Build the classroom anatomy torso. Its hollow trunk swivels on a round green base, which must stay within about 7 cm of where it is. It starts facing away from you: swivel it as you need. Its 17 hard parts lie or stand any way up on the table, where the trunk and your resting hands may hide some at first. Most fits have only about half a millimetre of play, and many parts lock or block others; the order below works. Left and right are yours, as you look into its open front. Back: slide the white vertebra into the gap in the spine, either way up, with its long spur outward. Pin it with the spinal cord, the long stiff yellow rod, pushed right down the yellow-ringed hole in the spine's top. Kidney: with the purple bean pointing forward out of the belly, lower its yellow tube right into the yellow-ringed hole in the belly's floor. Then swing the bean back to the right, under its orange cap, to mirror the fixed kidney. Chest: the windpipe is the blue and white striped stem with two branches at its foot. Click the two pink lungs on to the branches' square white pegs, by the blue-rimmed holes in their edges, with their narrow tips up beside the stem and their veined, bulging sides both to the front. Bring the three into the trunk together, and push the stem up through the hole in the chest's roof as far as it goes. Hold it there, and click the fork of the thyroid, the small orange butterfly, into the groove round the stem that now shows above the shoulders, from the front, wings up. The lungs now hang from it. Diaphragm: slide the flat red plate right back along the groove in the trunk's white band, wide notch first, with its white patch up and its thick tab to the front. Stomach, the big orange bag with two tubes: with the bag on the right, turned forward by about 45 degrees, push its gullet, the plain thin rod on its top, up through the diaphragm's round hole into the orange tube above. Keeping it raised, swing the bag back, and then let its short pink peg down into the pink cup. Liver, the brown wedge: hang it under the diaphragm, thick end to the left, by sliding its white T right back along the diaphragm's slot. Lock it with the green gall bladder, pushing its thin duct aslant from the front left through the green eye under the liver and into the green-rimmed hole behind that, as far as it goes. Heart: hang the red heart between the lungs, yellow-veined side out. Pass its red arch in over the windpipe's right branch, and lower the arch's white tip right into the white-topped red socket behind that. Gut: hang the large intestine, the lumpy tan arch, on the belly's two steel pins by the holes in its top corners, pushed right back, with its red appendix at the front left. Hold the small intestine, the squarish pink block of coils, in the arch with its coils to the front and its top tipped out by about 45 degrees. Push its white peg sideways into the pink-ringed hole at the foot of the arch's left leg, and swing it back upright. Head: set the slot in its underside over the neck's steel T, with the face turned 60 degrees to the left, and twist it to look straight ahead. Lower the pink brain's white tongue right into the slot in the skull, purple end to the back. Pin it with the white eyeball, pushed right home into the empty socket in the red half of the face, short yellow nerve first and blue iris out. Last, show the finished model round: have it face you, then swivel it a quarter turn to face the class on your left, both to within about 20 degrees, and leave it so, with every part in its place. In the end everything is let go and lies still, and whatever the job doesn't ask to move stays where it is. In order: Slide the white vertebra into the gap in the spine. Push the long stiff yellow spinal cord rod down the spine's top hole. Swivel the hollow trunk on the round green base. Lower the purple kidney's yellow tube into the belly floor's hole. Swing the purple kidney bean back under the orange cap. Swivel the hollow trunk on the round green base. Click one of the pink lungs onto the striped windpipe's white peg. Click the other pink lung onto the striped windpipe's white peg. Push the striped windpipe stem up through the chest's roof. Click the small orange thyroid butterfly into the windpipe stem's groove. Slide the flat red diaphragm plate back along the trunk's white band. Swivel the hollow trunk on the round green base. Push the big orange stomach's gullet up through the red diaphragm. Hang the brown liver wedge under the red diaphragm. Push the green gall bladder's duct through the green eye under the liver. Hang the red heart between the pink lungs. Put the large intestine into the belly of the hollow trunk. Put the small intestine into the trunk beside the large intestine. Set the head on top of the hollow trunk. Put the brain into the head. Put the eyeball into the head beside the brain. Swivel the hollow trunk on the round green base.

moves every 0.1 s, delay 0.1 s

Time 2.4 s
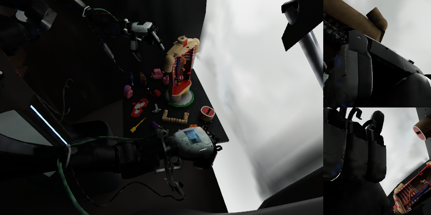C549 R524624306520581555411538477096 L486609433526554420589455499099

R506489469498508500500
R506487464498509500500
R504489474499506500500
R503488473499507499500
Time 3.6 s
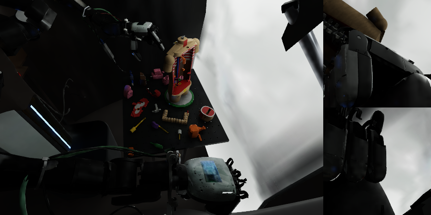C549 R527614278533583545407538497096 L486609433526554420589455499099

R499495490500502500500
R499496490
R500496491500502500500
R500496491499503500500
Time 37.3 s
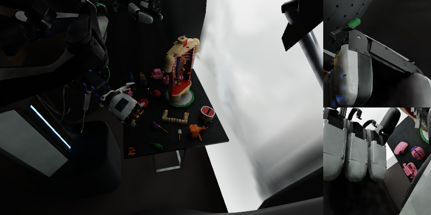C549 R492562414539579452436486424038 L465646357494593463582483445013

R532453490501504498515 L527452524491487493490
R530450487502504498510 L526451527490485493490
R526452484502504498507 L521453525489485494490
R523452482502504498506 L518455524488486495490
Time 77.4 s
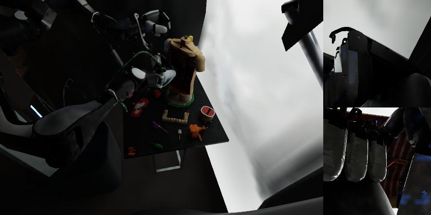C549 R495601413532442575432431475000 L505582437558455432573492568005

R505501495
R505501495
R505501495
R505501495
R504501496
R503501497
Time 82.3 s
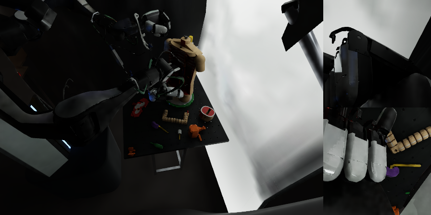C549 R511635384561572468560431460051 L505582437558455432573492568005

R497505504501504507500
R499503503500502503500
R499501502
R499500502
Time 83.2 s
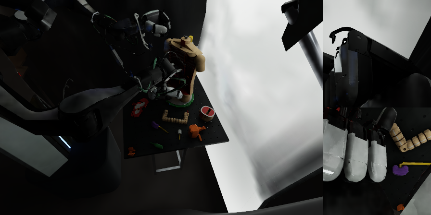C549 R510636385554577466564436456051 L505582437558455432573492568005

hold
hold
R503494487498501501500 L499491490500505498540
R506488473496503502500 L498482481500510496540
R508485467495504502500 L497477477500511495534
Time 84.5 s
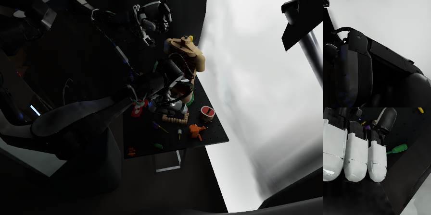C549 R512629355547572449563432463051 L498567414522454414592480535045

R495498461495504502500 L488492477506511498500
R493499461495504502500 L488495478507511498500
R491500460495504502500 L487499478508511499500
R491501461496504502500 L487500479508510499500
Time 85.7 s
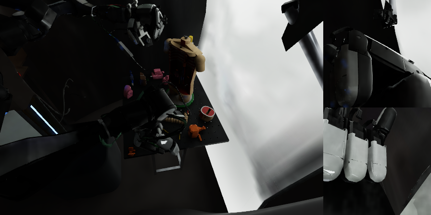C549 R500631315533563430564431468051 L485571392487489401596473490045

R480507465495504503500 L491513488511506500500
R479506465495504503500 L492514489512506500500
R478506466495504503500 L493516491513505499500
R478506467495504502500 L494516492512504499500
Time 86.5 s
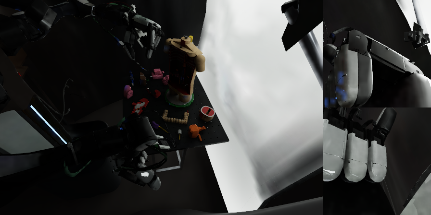C549 R484636291521555419567432471051 L480584386475523406593480470045

R475504468495505502500 L496517496513503499500
R475504469494505502500 L496518497513504498500
R475502469494504502500 L497517498512503499500
R475501469494504501500 L497517498512503499500
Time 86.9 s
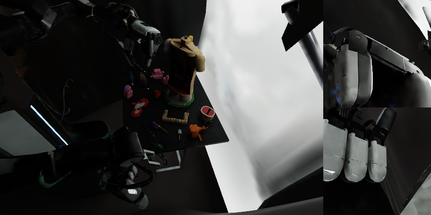C549 R475638279515549414567432472051 L479591386472540413592484463045

R476500468494505501500 L498518499513503498500
R478498466492505500500 L498518499512503499500
R480496464491505499500 L498518500513503499500
R481496465491505498500 L498518501513503499500
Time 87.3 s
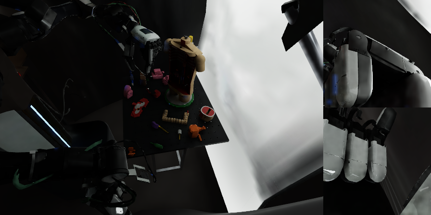C549 R467639268510542410566430475051 L478598386470554421590489458045

R488496478494503499500 L500521503516503497500
R495497491497501500500 L500524503518503497500
L501524503519504497500
L501524503519504497500
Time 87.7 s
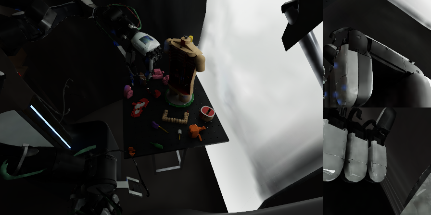C549 R462637260507535407565427477051 L479606388470572437588495453045

L502523504519504496500
L503522504519504496500
L504521503518504496500
L505520502518505495500
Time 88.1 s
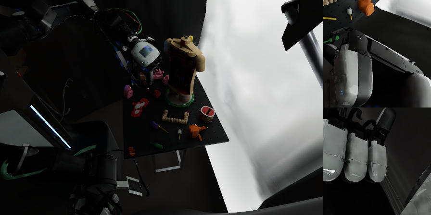C549 R462637260507535407565428477052 L480615390472587459586503449045

L506520502519505495500
L507520501519505495500
L507519498518505494500
L507519496518505493500
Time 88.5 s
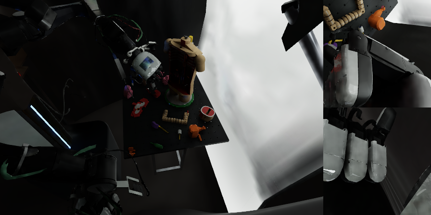C549 R463637260507536407565428477052 L482622392478596485583510445045

L508518494518505493500
L508519491517506493500
L509519485516506491500
L508520481516506490500
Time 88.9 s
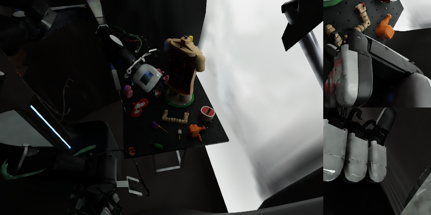C549 R463637260507536407565428477052 L486629390488599509581515443045

L506522472514507489500
L505523466512507489500
L502516474508505493500
L499515473504504493500
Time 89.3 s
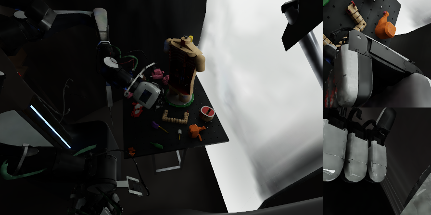C549 R463637260507536407565428477052 L489637382504596528578514439045

L499515469503504491500
L499516468504505490500
L496514474502504495500
L495510478500503496500
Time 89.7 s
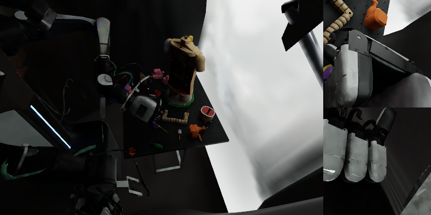C549 R463637260507536407565428477052 L489642372517593531576508436045

L497507483500502495500
L498506484500502495500
L496507485499502497500
L497506487
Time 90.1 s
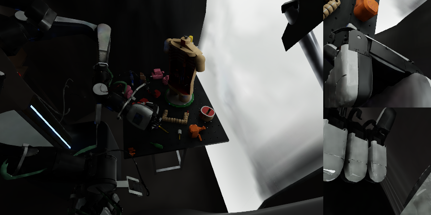C549 R463637260507536407565428477052 L488644365524592530575503434045

L498504491500501498500
L499503493
L498504493500500498500
L499504493500500498500
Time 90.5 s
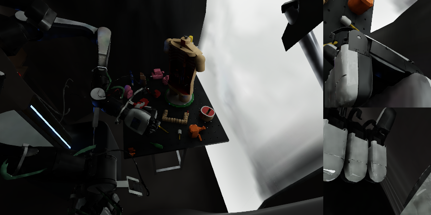C549 R463637260507536407565428477052 L487646362526592529574500433045

L499504492500501498500
L499503495
L499501498
hold
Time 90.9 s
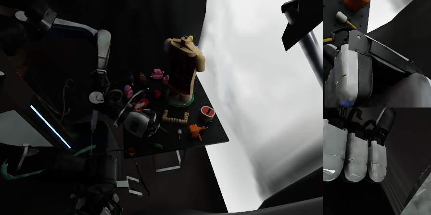C549 R463637260507536407565428477052 L487647359528591529573499432045

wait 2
L504515503
L506529505
L504526506
L503520505
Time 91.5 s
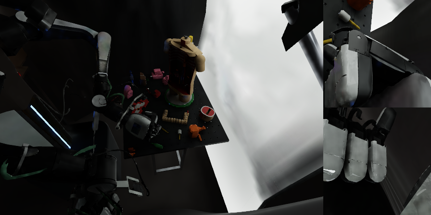C549 R463637260507536407565428477052 L488653360529591529573498432045

L504515502
L503511500500501499491
L500508501500500500491
L499505501500500501475
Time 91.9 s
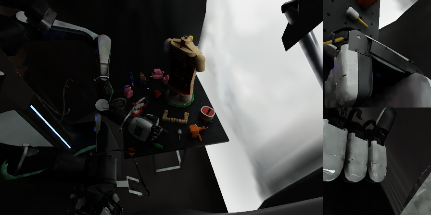C549 R463637260507536407565428477052 L490657361530591529573497432044

L499505502500500501477
L499504501500500501485
L499504501500500501487
L499504501500500501487
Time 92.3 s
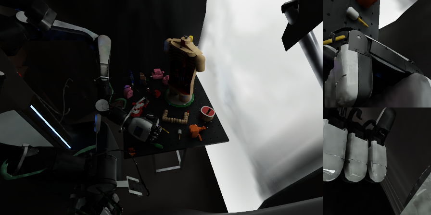C549 R463637260507536407565428477052 L490657361530591529573497432034

L499504501500500501487
L499497502
L500490502
L498472499
L497455496
L500462494
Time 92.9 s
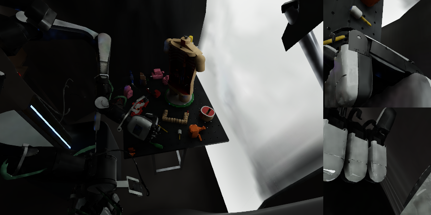C549 R463637260507536407565428477052 L488654362526592530573501432034

L502479496
L501494500
L501497502
L502495500
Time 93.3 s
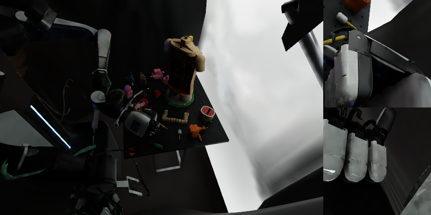C549 R463637260507536407565428477052 L488647360528592528573499431034

L502494500
L501496500
L501497500
L501498499
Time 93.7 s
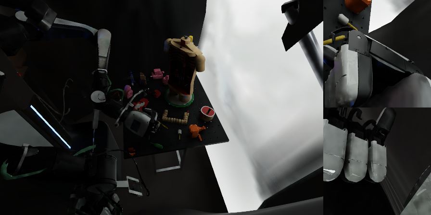C549 R463637260507536407565428477052 L488647360528592529573499432034

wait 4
R515501497499494497500 L502505496496501506490
R530501494497487493500 L504510492491503512490
R525501495497490494500 L505507495493503509490
R524501498497490495500 L507506500493502509490
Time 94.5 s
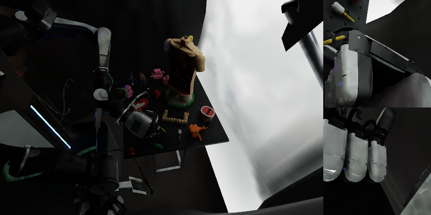C549 R469637259518532407563423485052 L488649357521596521571500429034

R531501498497486494500 L506508498490502513490
R538500499496483492500 L506506497488502514490
R538499499496483492500 L507503499488500514490
R537499503496483493500 L505501500488498514490
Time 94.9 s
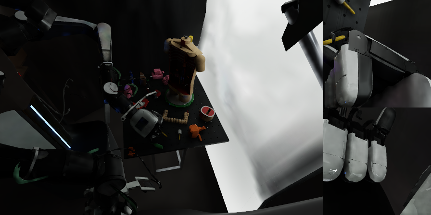C549 R481637258539526411557418501052 L489651355504600507568502427034

R536499505496483493500 L504500499487497514490
R535499508496482494500 L502498498487496514490
R534498509496483494500 L500498497487496514490
R534497510496483494500 L496497495487495514490
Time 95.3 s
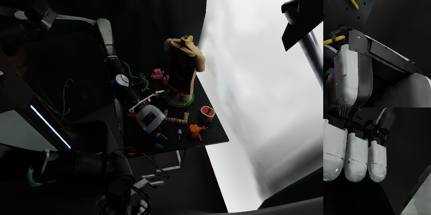C549 R495636259561516423547414519052 L489651354484598489570504429034

R533497512496482494500 L494497493487495514490
R531496514495482494500 L491496491487496514490
R530496515495483494500 L489495490487496514490
R529497518495483495500 L487495488488495515490
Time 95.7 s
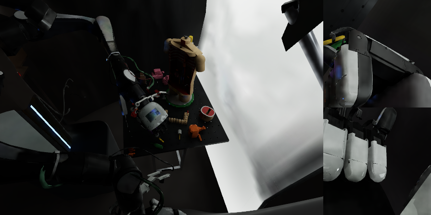C549 R507634264579506439533413535052 L486650350466589471574506433034

R529497519495482495500 L486495487488495515490
R527496521496482495500 L484493484488496515490
R525496521496482495500 L483492483488497515490
R524495522495483495500 L482491482488496515490
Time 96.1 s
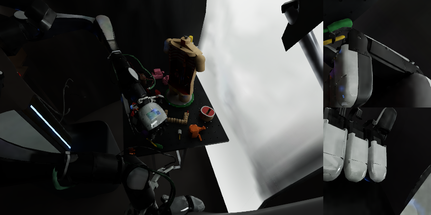C549 R518632271592497461517414548052 L479648344451574454576511436034

R523496523494483495500 L481491481488496515490
R521496526494482495500 L480490481488497515490
R520497526495482496500 L478490481488497516490
R518497526495482496500 L478488480488497516490
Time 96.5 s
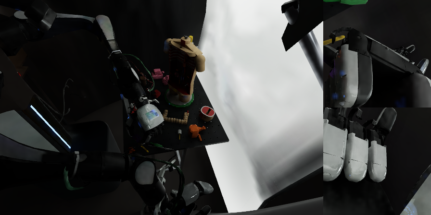C549 R527630280598488486499418557052 L472644337441554441577516438034

R517496526494483495500 L479487481489497516490
R515497527493483496500 L479487481489497516490
R514498529494483496500 L480486481489497516490
R513498529494483496500 L480485482489497516490
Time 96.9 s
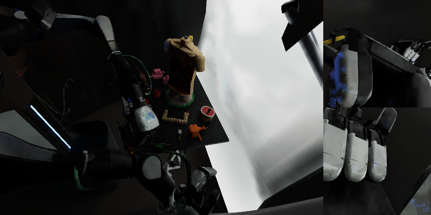C549 R533629290598483511480424562052 L465638330435531431576524439034

R511498529493482496500 L481483482489497517490
R510498529493483496500 L483483483489497516490
R508499529493483496500 L484482483489496517490
R507499529493483496500 L485482485490496517490
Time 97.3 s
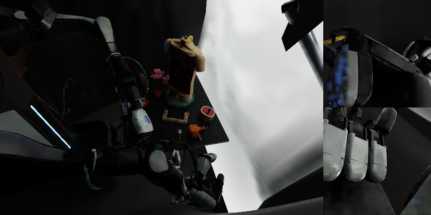C549 R537628301591480536461432562052 L459631324435505424573531439034

R506499529493483496500 L486481486490497516490
R505499529493483496500 L488481486490496516490
R504500529493483496500 L490480487490496517490
R503501528492483495500 L492482488491496517490
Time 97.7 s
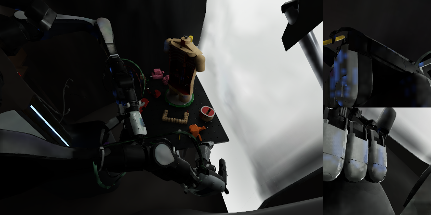C549 R539628312579481559443441557052 L455623318441480422569539438034

R502501527492483495500 L493481489491496517490
R501502527492483496500 L495482489491496517490
R500501526491484496500 L496482490491495517490
R500502526491484496500 L498483491491495517490
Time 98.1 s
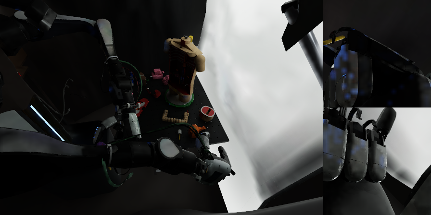C549 R539628322562485577427451549052 L453615314454457422563546437034

R499502526492484496500 L499484492491495517490
R498502525492484495500 L501485493492495517490
R498502524491484495500 L502486493492495517490
R497503522490484495500 L504486494493494517490
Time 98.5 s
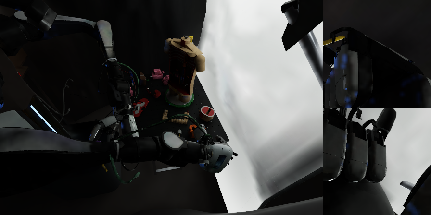C549 R539629331542493590415462537052 L454609311472439426556553436034

R497503522491484495500 L505487495493494517490
R497504521490484495500 L507489495493493517490
R497504520490484495500 L508490496493493518490
R497503519490485495500 L509491496494493519490
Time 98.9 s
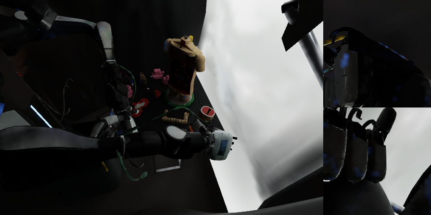C549 R537630338521505598406472522052 L457603309494428431549558435034

R497504518490485495500 L509492497494493518490
R497503517490485495500 L512493498494493519490
R497503516489485495500 L512496498494493518490
R498503515489486495500 L513498498494492518490
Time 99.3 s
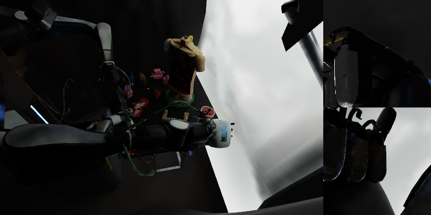C549 R536632345501519598402481505052 L462600309519424438540564434034

R498503515490486495500 L513499499495492517490
R498502514489486495500 L514501499496492517490
R499502513489486494500 L516502500496491517490
R500502511488486494500 L517503501496490517490
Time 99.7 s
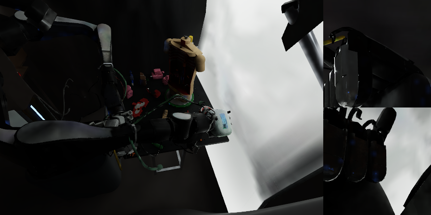C549 R535633349484535592401488488052 L468599309544427447532567434034

R500501510489486494500 L517503502496490516490
R501501509488486494500 L518505503497489516490
R501500509489487495500 L520508504498488516490
R502499508488487494500 L521510505499487515490
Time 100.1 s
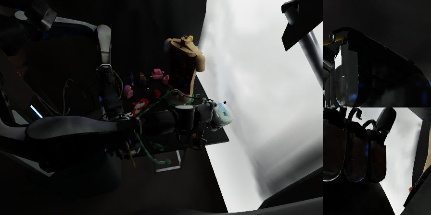C549 R535634352471552580405492471052 L476601310566438459526571435034

R503498507488487494500 L521510507500487514490
R504497506488487494500 L522511510501486513490
R505497505487487493500 L524512512502485512490
R506496504487488493500 L525513515503484512490
